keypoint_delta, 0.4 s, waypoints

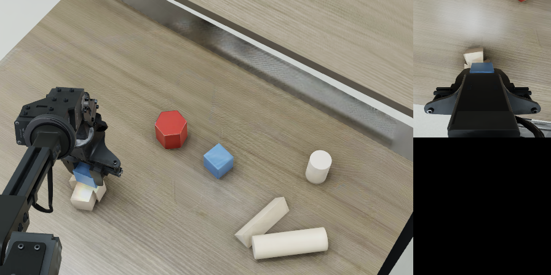R -153 777 381, 0 100 -1, 91 0 -40, 30. Camera 844, 0 88 48, 100 0 0

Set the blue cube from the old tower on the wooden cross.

R494501499511501499491501507
